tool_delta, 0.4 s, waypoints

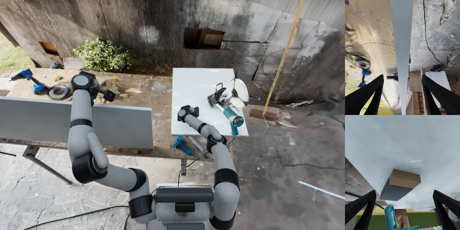R 167 1087 698, 46 89 -1, 6 -2 100, 89. L -393 687 548, -36 93 1, -7 -1 -100, 59. Camera 1149, 0 82 57, 100 0 0

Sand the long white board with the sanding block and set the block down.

R491496530501499502499 L503501523500500499496
